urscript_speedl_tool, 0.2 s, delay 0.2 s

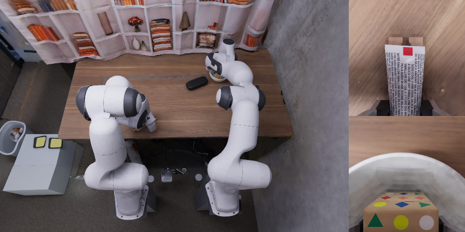R 322 1188 965, 0 100 0, 100 0 3, 56. L -176 1213 587, 1 100 0, 59 0 -81, 30. Camera 1239, 0 89 46, 100 -1 0

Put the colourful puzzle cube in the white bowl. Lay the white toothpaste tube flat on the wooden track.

speedl(in_tool([-0.009, 0.000, 0.001, 0.00, 0.00, 0.00]), a=5) # right
rq_move(21) # right
speedl(in_tool([0.002, 0.000, -0.001, 0.00, 0.00, 0.00]), a=5) # left
rq_move(90) # left
